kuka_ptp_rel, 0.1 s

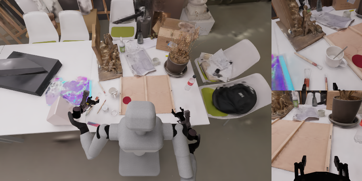R joints -66 9 34 -126 29 -6 33, 249 -336 162, 93 23 -29, 23 -97 -3, 71. L joints 23 25 -43 -113 0 39 -65, 365 416 169, 74 -30 -61, -40 -92 -3, 71. Camera -181 23 1357, 47 0 -88, -1 -100 -1

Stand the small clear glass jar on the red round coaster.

L: PTP_REL {A1 3.67, A2 1.05, A3 1.54, A4 -1.91, A5 -0.55, A6 0.29, A7 1.37}
